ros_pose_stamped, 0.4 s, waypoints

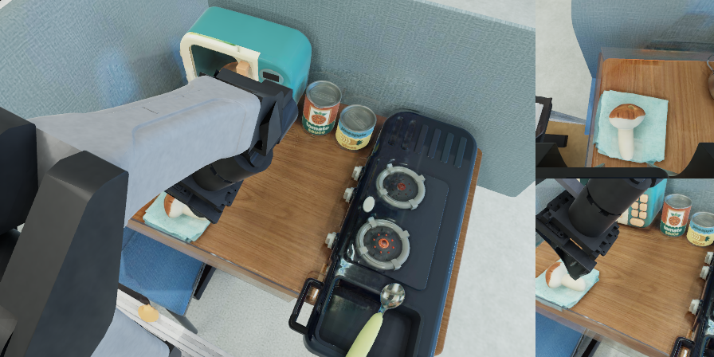R 251 50 78, -4 61 -79, 100 5 -1, 46. Camera 37 -150 607, 47 21 -86, 41 -91 0
pose: {position: {x: 0.2515, y: 0.0501, z: 0.0783}, orientation: {x: -0.653, y: -0.686, z: -0.218, w: 0.236}}
gripper: {position: 0.0460}

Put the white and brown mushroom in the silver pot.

pose: {position: {x: 0.2457, y: 0.0750, z: 0.0393}, orientation: {x: -0.659, y: -0.679, z: -0.221, w: 0.235}}
gripper: {position: 0.0454}
